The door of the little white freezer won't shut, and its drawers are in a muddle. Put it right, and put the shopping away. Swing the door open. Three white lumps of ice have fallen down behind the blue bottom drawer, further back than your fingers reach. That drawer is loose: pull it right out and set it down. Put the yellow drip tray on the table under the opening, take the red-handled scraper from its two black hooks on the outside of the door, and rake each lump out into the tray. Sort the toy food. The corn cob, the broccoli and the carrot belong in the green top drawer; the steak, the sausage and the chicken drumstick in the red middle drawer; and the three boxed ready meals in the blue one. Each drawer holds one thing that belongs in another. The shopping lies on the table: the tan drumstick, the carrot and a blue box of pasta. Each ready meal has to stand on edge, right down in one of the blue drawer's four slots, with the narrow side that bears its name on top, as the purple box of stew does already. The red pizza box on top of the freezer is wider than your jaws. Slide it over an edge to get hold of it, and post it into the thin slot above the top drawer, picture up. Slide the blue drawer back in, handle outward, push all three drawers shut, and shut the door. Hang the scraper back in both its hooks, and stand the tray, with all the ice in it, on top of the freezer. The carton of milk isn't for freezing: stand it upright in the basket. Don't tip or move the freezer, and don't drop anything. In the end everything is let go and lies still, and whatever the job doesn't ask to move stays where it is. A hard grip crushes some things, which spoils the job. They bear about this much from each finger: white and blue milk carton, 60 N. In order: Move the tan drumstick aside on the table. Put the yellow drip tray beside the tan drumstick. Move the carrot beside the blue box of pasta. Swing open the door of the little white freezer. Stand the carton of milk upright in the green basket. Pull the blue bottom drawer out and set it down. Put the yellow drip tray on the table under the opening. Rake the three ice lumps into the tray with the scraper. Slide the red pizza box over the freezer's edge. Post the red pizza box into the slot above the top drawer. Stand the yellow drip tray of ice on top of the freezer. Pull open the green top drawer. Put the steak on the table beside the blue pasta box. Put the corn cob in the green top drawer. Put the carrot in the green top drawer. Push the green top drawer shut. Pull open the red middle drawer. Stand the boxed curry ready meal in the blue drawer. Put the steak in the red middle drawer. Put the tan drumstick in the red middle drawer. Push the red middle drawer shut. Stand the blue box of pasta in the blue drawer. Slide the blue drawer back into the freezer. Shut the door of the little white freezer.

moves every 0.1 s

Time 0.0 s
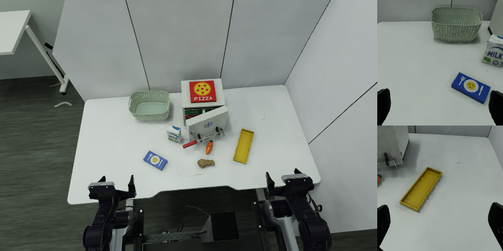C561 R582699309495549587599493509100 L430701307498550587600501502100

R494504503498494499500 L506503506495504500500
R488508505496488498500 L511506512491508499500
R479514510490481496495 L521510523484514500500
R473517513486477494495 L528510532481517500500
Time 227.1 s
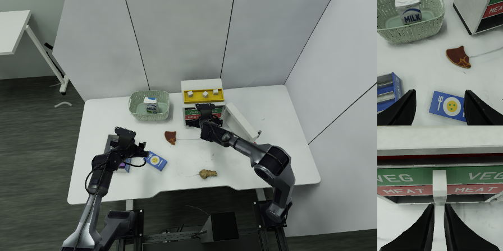C561 R515724383497574567600500504015 L445704344522574564594500467048

R502512495500500499525
R498508497500499500514
R498507496
R500506495
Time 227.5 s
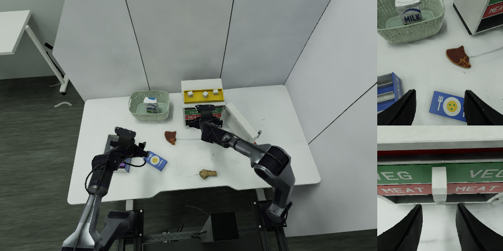C561 R515725383496573568600501505033 L445704344522574564594500467048

R501506494
R501506494
R501505494
R500503495
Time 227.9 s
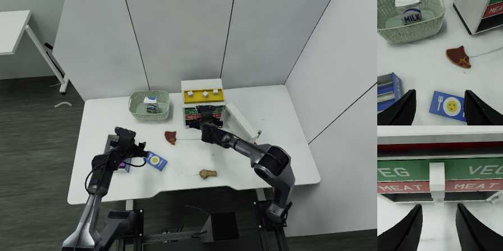C561 R515726383496574567600501505033 L445704344522574564594500467048

R500502497
R500501498
hold
hold
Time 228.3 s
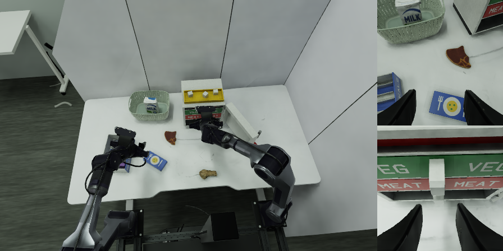C561 R515727382496574567600501505033 L445704344522574564594500467048

hold
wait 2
R500508508
R500516515
R500521520
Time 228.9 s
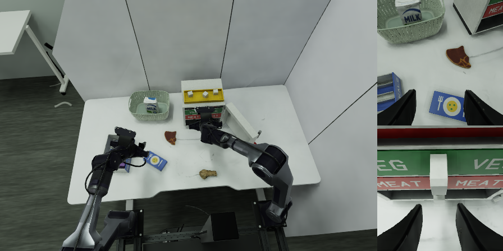C561 R515730383497575566600499505033 L445704344522574564594500467048

R499520523
R499511518
R499503512
R499498507
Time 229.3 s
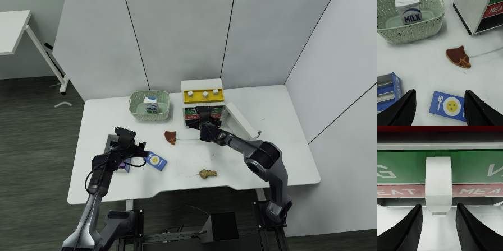C561 R515735387498575566600499505033 L445704344522574564594500467048

R499496506
R500497505
R500498504
R500499502500501501466
